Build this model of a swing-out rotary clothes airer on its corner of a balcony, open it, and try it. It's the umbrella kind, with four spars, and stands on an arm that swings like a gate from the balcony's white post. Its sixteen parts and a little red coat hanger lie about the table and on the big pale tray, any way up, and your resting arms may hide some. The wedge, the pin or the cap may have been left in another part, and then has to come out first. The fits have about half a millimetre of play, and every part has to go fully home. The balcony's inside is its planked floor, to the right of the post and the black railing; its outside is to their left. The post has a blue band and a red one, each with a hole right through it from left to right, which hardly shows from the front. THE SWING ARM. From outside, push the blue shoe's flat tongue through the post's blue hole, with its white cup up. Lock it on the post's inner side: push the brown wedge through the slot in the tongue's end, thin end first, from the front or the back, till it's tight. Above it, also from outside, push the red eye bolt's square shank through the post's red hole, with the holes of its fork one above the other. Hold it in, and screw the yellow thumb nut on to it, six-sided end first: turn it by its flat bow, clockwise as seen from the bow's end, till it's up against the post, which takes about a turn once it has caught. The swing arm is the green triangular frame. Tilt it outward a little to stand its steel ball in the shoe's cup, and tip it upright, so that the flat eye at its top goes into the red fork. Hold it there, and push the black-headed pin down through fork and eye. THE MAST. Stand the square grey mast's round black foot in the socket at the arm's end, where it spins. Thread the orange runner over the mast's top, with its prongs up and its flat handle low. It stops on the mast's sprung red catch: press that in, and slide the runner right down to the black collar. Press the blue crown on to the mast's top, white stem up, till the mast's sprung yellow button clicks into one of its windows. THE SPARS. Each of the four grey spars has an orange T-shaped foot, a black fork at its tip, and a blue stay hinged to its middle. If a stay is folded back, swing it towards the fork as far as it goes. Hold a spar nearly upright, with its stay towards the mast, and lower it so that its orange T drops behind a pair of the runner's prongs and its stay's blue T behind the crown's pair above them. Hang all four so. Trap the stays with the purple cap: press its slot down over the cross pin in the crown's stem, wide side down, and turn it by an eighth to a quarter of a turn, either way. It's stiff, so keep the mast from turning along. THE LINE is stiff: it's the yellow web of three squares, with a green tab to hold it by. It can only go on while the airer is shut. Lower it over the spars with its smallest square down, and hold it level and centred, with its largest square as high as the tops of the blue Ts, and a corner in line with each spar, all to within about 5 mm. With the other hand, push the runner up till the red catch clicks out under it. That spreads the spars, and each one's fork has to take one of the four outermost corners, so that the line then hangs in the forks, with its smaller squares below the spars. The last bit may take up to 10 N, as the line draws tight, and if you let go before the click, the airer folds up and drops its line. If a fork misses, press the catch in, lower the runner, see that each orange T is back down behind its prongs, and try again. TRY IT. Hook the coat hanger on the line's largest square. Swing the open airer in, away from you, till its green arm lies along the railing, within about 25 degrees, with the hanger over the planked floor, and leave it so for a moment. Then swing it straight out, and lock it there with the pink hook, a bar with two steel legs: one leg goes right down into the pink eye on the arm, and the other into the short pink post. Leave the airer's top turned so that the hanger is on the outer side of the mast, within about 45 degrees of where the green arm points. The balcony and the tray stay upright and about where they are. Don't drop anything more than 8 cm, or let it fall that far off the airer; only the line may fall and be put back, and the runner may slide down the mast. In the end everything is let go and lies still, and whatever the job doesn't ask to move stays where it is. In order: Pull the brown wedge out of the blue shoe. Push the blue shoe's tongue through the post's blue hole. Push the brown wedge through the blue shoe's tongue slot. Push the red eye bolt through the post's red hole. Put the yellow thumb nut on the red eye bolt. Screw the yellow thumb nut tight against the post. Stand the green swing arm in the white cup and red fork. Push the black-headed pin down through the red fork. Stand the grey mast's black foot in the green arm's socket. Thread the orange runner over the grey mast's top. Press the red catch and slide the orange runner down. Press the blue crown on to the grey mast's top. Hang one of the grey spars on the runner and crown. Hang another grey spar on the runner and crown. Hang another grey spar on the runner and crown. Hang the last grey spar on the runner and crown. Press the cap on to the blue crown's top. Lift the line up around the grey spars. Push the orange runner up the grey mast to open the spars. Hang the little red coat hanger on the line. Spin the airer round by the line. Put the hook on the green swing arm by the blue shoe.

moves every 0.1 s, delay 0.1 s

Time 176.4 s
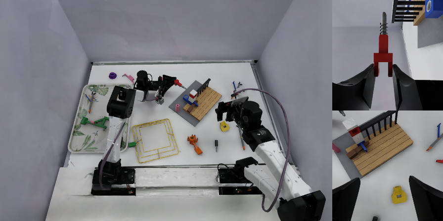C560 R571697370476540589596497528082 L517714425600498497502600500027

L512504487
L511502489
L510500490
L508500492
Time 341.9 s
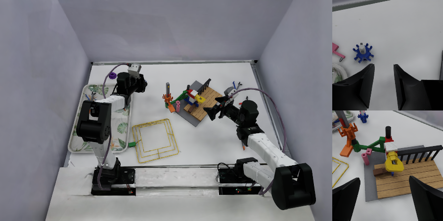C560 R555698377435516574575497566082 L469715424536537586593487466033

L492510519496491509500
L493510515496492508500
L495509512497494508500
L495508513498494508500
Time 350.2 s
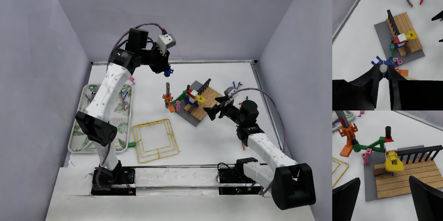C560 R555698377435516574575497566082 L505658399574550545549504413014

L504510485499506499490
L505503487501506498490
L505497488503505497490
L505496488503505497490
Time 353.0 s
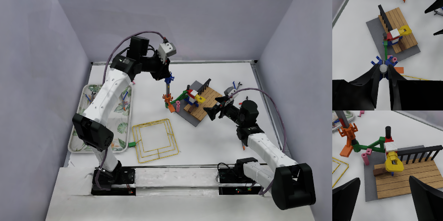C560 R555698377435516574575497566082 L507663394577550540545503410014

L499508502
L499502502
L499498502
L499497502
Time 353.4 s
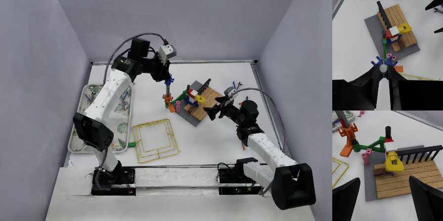C560 R555698377435516574575497566082 L507666394576552539544501410014

L499498502
L499498501
L499498501
hold
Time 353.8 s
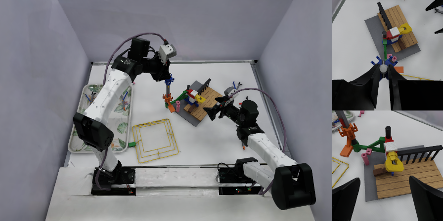C560 R555698377435516574575497566082 L507666395576551539544502410014

hold
hold
hold
hold
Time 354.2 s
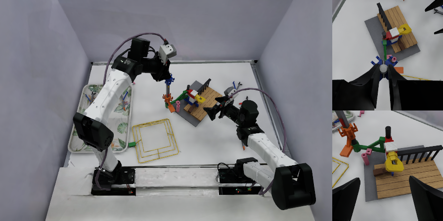C560 R555698377435516574575497566082 L507666394577551539544502410014

hold
L499499500
L498499500
L498499500
L498499500
L498499500
L497499500
L498499500
L498499500
hold
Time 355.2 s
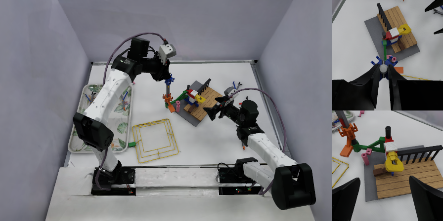C560 R555698377435516574575497566082 L507666395577551538544501410014

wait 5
L499500499
hold
L499501499
L499502499
L499503499
L499504499
L500505499
L500504499
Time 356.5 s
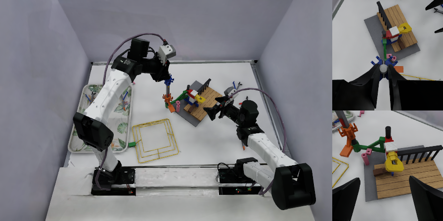C560 R555698377435516574575497566082 L506667394577552538544501410014

L500503499
L501500500
L501497501503500498490
L501495501
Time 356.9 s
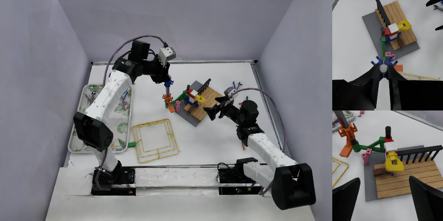C560 R555698377435516574575497566082 L506670394576553537544499410014

L501495501
L501495501
L501495501
L501495501
L501495501
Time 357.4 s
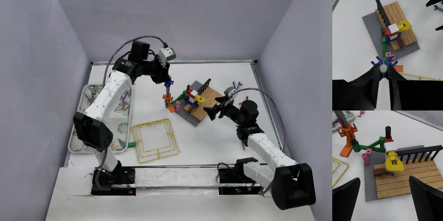C560 R555698377435516574575497566082 L506670394577552537544500410014

L500495501
L500497500
hold
hold
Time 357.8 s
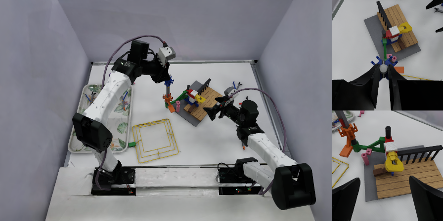C560 R555698377435516574575497566082 L506668394577550538544501410014

hold
hold
L500507500
L500513500
L500517500499500501490
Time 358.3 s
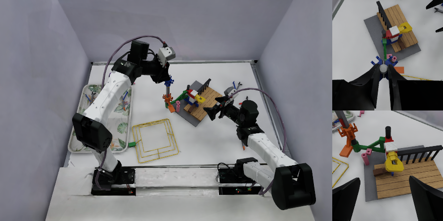C560 R555698377435516574575497566082 L506670394577551538544501410014

L500514501
L500511502499500501490
L499513500497500502490
L498513500497499502490
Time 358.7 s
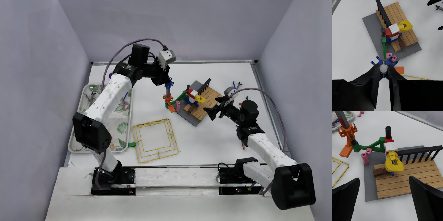C560 R555698377435516574575497566082 L506673394577551538544501410014

L498515499496499502490
L498514499496499502490
L498510499497499502490
L498509499497499502490
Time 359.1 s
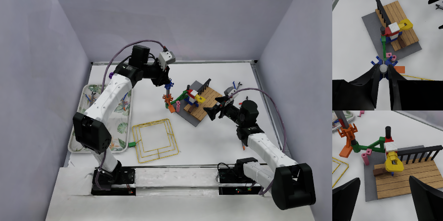C560 R555698377435516574575497566082 L506674394577551538543501410014

L498508499497499502490
L498507499498500502490
L499504500499500501490
L499504500
L499504500
L499505500
L499504500
L499504500
L499504500
L499504500
L499504500
L499504500
L500504500
L500504500
L500504500
L500504499
R504496513495503500500 L501501499
R508491527490507501500 L502498498499501500490
R513491540484510501493 L501498498499501500516
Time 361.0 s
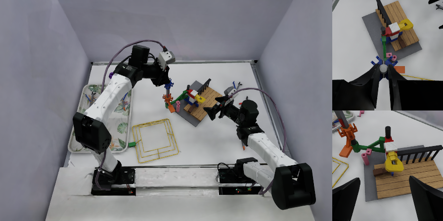C560 R556697378436517575575497566082 L506674394577551538544501410014

R517494545479513502493 L501498498499501500516
R520507541474514502491 L499488498500500499515
R521511537473515503495 L499477500
R522515535473515503493 L491467496503500498500
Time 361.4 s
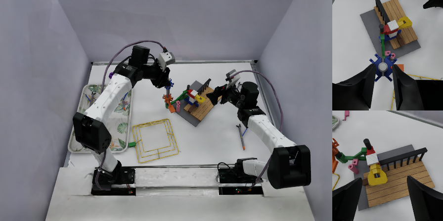C560 R560692394444528578582507556074 L506675393577553536543499410028

R523518533473515503495 L483460492504500498500
R524520529473515502493 L472465488504500497500
R523520525475514502495 L464464484504499495500
R518518516479512502500 L468463484506499494500
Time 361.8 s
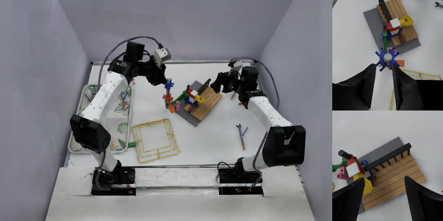C560 R567694406455544578589519541066 L500670393576553538546499411028

R517519513480511502495 L469476487507498491515
R518519512480511502495 L471496492507497490515
R518516514482511502500 L471509498506496489511
R520518514482511501495 L471507504510494488512
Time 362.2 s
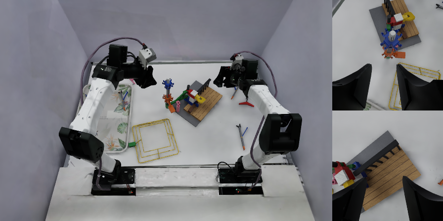C560 R572698413462556574593525528060 L487668389576548543551497414042

R520520511481511501500 L473501504514494487512
R519519510481511501500 L476497501515495487509
R520521508481512501500 L476495498516496487512
R521522506481512501500 L477496496517496488511
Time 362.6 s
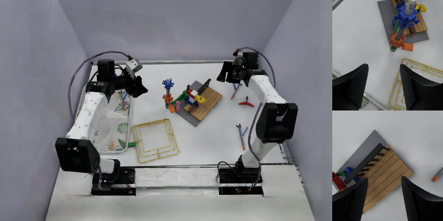C560 R578701419470566569595528515056 L476678388575541552559495419055

R520522504481512501500 L478500493516497490508
R524525505479513501492 L480503490516497491510
R528529504477515501492 L482502488516497492509
R531533501475516501490 L484505486515497493516
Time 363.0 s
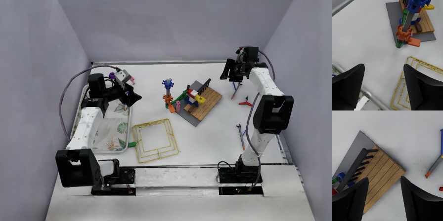C560 R584706424477576561596529500051 L467686384574531560564496424069

R532536497473517501495 L485505485514498494510
R532538490472517501492 L488503487513499495508
R530537486472517501495 L490504489512499495500
R528537480472516500492 L494502492510500496500
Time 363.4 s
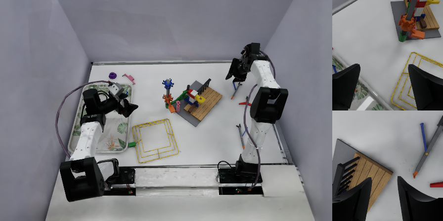C560 R594714428485586548594527480042 L461694378571524566568497427082

R525533478474515500495 L496499495508500497500
R520528477477512500500 L498493498507501498500
R514523475480510500495 L500489500507501498500
R511519476483509500495 L501489501506501499500
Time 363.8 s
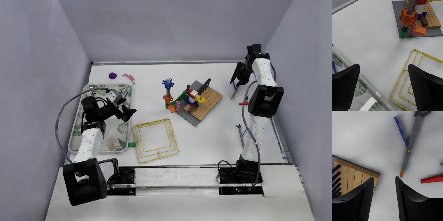C560 R602723427491594533591522464035 L459698376571520568569498428082

R508516478485507501500 L502489501505501499500
R507514482487506501500 L502489501504501499500
R506513484488506501500 L502490501504501499500
R505513483488505500500 L502490501504501499500
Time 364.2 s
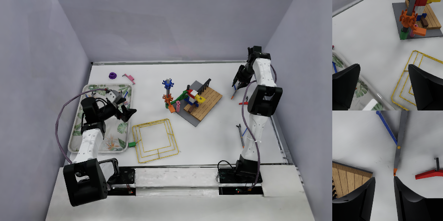C560 R605726424493597525589518458032 L459697376571518568569499428082

R505512483489505500500 L501492501503501499500
R505512484489505500500 L501495501
R504510485490504501500 L500497500
R503509487492504501500
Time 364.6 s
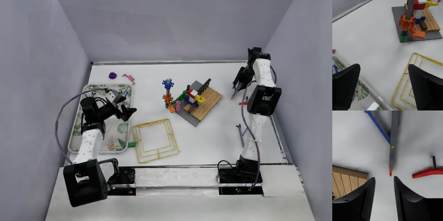C560 R607728423494598520588515454032 L460695376572515568569500427082

R501507487492503501500
R500505487493502501500
R499505488493502501500
R499506489494502501500
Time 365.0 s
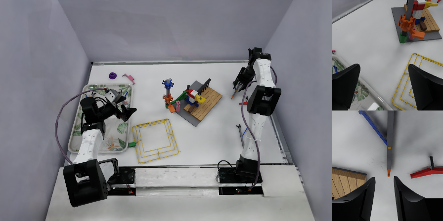C560 R607729422494598518587514453032 L460695376572515568568500427082

R499505491495502500500
R500504493496501500500
R500503495
R500503497
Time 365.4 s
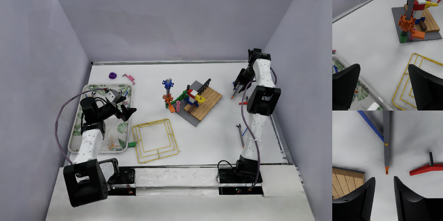C560 R607730420494599514586513451032 L459695376572515568569500427082

hold
hold
R500498502
R500498502
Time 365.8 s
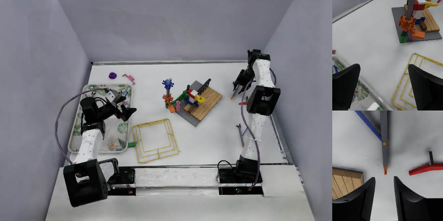C560 R607731419494599512586512451032 L459695376572515568569500427082

R500498502
R500498502
R500498502
R500498501
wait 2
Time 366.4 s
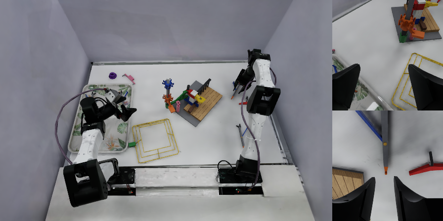C560 R607730420494599513586512451032 L459695376572516568569500427082

hold
R500509502502501499500
R499517503503501498500
R499521504503501497500
R500512509506501497500
R502500515509501497500
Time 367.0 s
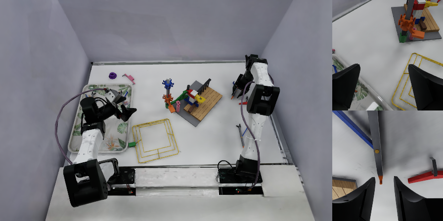C560 R607739417494599508586509449032 L459695376572516568569500427082

R500498514508500498500
R499496510506500498500
R499497508505500499500
R498500506504500499500
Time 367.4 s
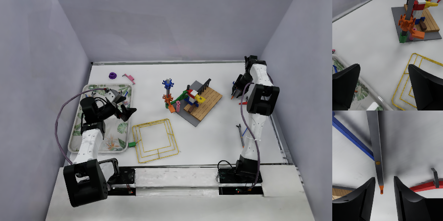C560 R608741419495599512585510449032 L459695376572515568569500427082

R497502505503500499500
R497502504
R497500504
R497500503
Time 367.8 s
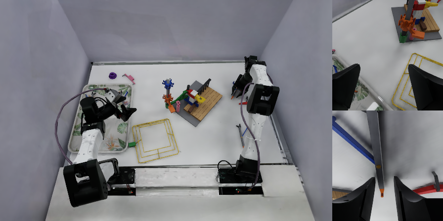C560 R608742420496599513585510449032 L459695376572515568569500427082

R497500502
R496499502
R496499501
R497499501
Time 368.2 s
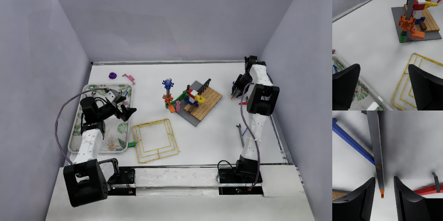C560 R608742420496599514585510449032 L459695376572515568569500427082

R497499501
R497499501
R497499501
R497499501
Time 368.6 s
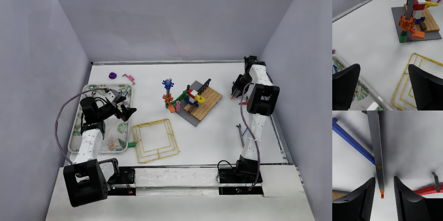C560 R608742420497599514585510449032 L459695376572515568569500427082

R498500501
R498499501
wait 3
R499499501500499501469
R499499500500499501469
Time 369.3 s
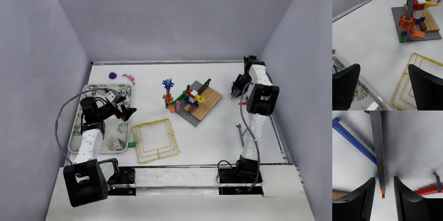C560 R608742421497599515586510449026 L459695376572515568569500427082

R502500499500500500480
R503500499500500500492
R503500499500500500492
R503500499500500500492
R503500499
R503500499
R503500499
hold
R500484501
R499469502502500500492
R493455511508498501492
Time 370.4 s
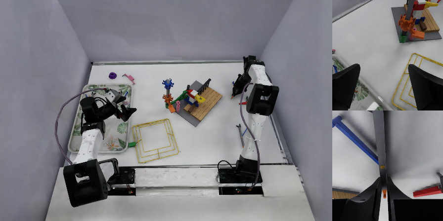C560 R607742421496599515586511450009 L459695376572515568569500427082

R486448519514496502492
R478445528521494503492
R472442536527492504492
R465446541530490504492
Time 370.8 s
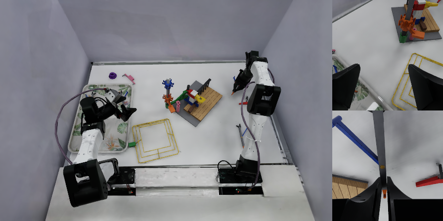C560 R605732424494597524586517452009 L459695376572515568569500427082

R462454542531489505492
R462459541530489505492
R463459539530489505492
R464453537532489505492
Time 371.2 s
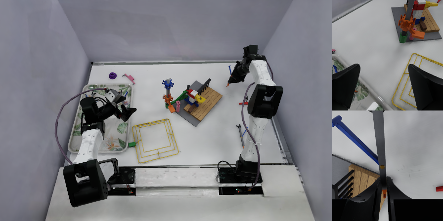C560 R595722432486588545589531466009 L459695376572515568569500427082

R463446536533488505492
R461440532534487505492
R460436531535487505492
R459436524535486505492
